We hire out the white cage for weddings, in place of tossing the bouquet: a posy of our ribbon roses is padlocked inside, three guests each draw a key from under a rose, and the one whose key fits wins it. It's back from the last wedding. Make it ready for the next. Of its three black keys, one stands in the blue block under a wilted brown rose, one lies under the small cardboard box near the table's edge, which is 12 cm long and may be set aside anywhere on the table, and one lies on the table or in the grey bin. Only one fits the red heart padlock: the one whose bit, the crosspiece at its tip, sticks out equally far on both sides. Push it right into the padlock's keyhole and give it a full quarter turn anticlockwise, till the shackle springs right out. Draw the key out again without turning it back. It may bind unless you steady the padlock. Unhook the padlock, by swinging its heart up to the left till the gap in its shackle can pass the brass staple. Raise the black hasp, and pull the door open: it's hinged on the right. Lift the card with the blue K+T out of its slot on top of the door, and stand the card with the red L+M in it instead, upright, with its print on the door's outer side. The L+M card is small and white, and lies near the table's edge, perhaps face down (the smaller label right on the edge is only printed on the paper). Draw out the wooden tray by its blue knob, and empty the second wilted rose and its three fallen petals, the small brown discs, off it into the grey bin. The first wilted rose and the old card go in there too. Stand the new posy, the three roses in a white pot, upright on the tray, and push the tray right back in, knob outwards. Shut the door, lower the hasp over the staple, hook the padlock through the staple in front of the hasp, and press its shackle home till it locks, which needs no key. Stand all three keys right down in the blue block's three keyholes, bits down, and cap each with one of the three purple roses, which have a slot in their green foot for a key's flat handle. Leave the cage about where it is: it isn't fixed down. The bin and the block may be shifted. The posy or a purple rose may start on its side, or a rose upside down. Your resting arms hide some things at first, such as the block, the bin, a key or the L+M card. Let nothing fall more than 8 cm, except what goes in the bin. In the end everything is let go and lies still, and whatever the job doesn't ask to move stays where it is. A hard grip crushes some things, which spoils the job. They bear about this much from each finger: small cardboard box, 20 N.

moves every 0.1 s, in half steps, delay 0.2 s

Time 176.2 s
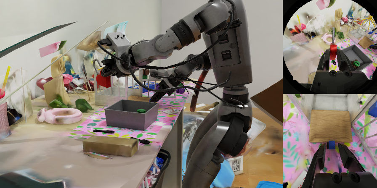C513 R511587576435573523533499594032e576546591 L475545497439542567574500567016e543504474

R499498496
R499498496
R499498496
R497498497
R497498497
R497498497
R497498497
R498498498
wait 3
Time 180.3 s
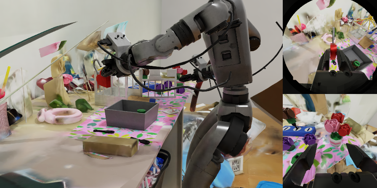C513 R550579645431533564569501573075e608531600 L475545497439542567574500567016e543504474

R515498513
R515498513
R515498513
R516498515
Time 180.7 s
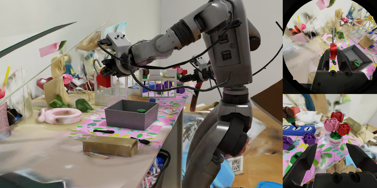C513 R551579645431534564569501573075e608531601 L475545497439542567574500567016e543504474

R515498513
R513498511
R511498512
R511496512
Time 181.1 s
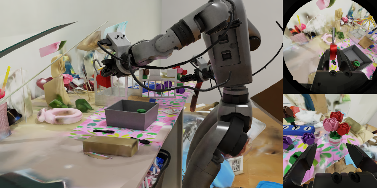C513 R551579645432534564569500573075e608530601 L475545497439542567574500567016e543504474

R511498512
R510498510
R510498510
R510498510
R510498510
R510498510
R510498510
R508498508
R505498505
R503498503
hold
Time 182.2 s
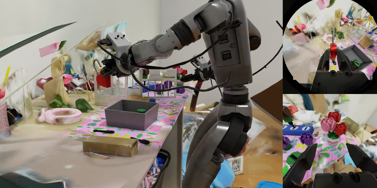C513 R552579646433535565569500572075e608530601 L475545497439542567574500567016e543504474

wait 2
R496502509500494500500
R491504516500486500500
R485510532500472500500
R479514542502464502500
R479516542502472500500
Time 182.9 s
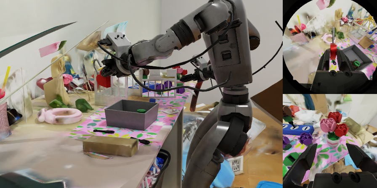C513 R551579648429535561565500576075e607530603 L475545497439542567574500567016e543504474

R484518536500482498500
R487514525500492498495
R490512521500498498495
R496508511500502498460
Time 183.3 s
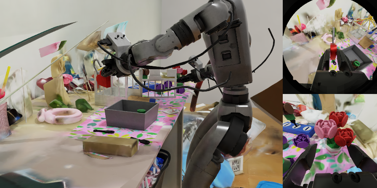C513 R546582654419534548551500586074e600533607 L475545497439542567574500567016e543504474

R497504505500502500460
R498502502500502500460
R500502500500500500460
R500502500500500500460
